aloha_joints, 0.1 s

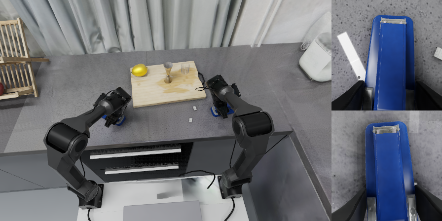R joints 9 98 -69 -22 66 104, 327 -317 15, 7 -35 -93, -100 -9 -4, 56. L joints -31 98 -69 24 66 -103, 320 205 16, 21 33 -92, 88 -47 3, 56. Camera -177 -13 781, 56 -3 -83, -7 -100 -1
[-0.545, 1.711, -1.203, 0.419, 1.159, -1.806, 0.56, 0.156, 1.704, -1.213, -0.391, 1.158, 1.812, 0.56]

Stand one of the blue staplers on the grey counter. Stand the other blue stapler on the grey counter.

[-0.543, 1.715, -1.196, 0.426, 1.167, -1.808, 0.15, 0.154, 1.718, -1.214, -0.433, 1.166, 1.807, 0.15]
